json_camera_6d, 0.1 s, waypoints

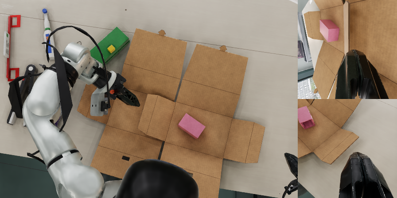R 320 134 784, -36 -58 73, 89 -44 9, 0. L -33 12 886, 72 55 43, -53 2 85, 0. Camera 922, 0 -22 -98
{"right": {"position": [0.320, 0.134, 0.784], "rotation": [-0.263, -0.687, -0.677, 0.895, -0.436, 0.094], "gripper": 0.000}, "left": {"position": [-0.033, 0.012, 0.886], "rotation": [-0.453, 0.837, -0.306, -0.531, 0.023, 0.847], "gripper": 0.000}}

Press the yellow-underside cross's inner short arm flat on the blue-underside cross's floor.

{"right": {"position": [0.320, 0.134, 0.785], "rotation": [-0.258, -0.689, -0.677, 0.898, -0.429, 0.095], "gripper": 0.000}, "left": {"position": [-0.016, 0.021, 0.872], "rotation": [-0.374, 0.889, -0.264, -0.601, -0.015, 0.799], "gripper": 0.000}}
